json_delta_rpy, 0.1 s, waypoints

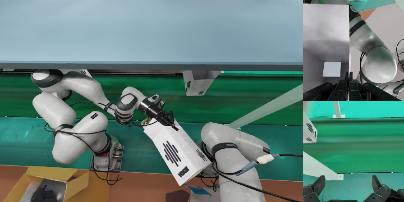R 134 -687 408, 51 -3 -86, -2 -100 2, 89. L 64 -104 286, -59 -80 -9, 56 -49 67, 3. Camera -100 -7 901, 47 5 -88, 5 -100 -4

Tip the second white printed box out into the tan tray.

{"left": {"position": {"x": 8.9, "y": -8.7, "z": -3.2}, "rotation": {"roll": 4.4, "pitch": 12.1, "yaw": -2.1}, "grip": 0.00}}
